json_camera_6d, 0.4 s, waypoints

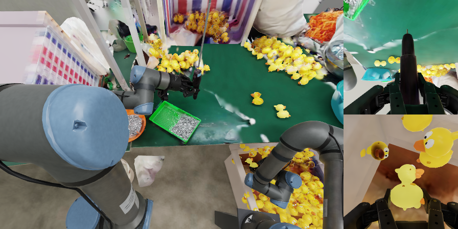R 590 371 1079, -15 9 98, 89 -42 17, 53. L 122 -133 751, 85 8 51, -22 -83 51, 33. Camera 760, -7 -50 -86
{"right": {"position": [0.590, 0.371, 1.079], "rotation": [-0.424, -0.906, 0.015, 0.893, -0.415, 0.174], "gripper": 0.053}, "left": {"position": [0.122, -0.133, 0.751], "rotation": [-0.471, 0.545, 0.694, -0.221, -0.834, 0.505], "gripper": 0.033}}

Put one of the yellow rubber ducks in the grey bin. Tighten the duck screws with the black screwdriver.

{"right": {"position": [0.588, 0.365, 1.068], "rotation": [-0.424, -0.906, 0.016, 0.893, -0.415, 0.175], "gripper": 0.068}, "left": {"position": [0.122, -0.133, 0.751], "rotation": [-0.471, 0.545, 0.694, -0.220, -0.834, 0.506], "gripper": 0.000}}
